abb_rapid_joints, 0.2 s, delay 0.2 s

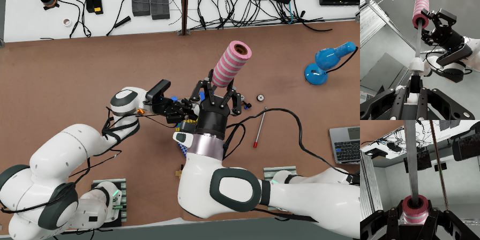R joints 48 3 29 -90 -86 86 -73, 421 -53 691, 95 -30 -12, 32 93 20, 57. L joints -7 12 -23 -123 -107 80 101, 349 10 497, -39 -82 43, -67 57 48, 23. Camera 237 72 1203, 14 -1 -99, -7 -100 0
T_ROB_R: MoveAbsJ [47.7,2.9,29.4,-90.5,-86.4,86.0,-73.1], vmax, fine, tool0;
T_ROB_R: g_MoveTo 57.0;
T_ROB_L: MoveAbsJ [-7.3,12.0,-23.0,-123.1,-106.8,79.8,100.8], vmax, fine, tool0;
T_ROB_L: g_MoveTo 22.9;

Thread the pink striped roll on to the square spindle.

T_ROB_R: MoveAbsJ [49.7,5.0,31.7,-97.1,-85.2,83.7,-64.6], vmax, fine, tool0;
T_ROB_R: g_MoveTo 16.4;
T_ROB_L: MoveAbsJ [-7.3,11.7,-23.0,-122.2,-107.4,79.6,100.2], vmax, fine, tool0;
T_ROB_L: g_MoveTo 0.0;
